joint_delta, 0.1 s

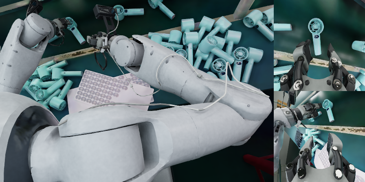R joints -74 -29 47 -116 9 8 10, 405 -114 194, 61 67 -42, 22 -65 -73, 37. L joints 54 -95 -57 -71 60 51 -46, 556 44 118, 60 -3 -80, 32 -91 27, 40. Camera 12 -343 800, 24 14 -96, -15 -97 -18

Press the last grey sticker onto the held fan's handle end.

done
